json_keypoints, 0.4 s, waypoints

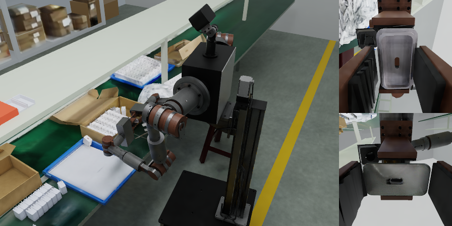R 496 -16 198, 0 100 -1, -99 0 13, 47. L 496 11 199, 0 -100 0, 14 0 99, 26. Base. Camera -247 1325 1286, 30 -77 -56, -93 -37 0
{"right": {"points": [495.9, -136.3, 198.8, 529.0, -16.3, 193.7, 462.3, -16.4, 202.6]}, "left": {"points": [496.5, 131.1, 199.7, 499.3, 11.0, 222.3, 492.7, 11.1, 176.6]}, "base": [0.0, 0.0, 0.000]}

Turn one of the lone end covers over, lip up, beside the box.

{"right": {"points": [495.9, -136.4, 198.9, 527.9, -16.3, 194.0, 463.3, -16.4, 202.5]}, "left": {"points": [496.6, 131.2, 199.7, 499.0, 11.1, 219.5, 493.2, 11.2, 179.3]}, "base": [-0.1, -0.2, 0.001]}
